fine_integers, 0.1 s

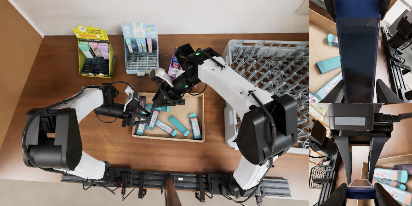R 268 57 192, -39 78 -49, 85 9 -52, 30. L 228 92 134, -9 -95 -28, -84 -8 53, 30. Camera 40 10 750, 37 9 -93, 5 -100 -7
26753,5714,19196,-16120,-13406,-2847,3015,22807,9235,13419,16360,-9764,6154,2966

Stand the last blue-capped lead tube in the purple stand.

26754,5713,19194,-16121,-13407,-2847,2234,22807,9235,13419,16384,-9746,6121,5356
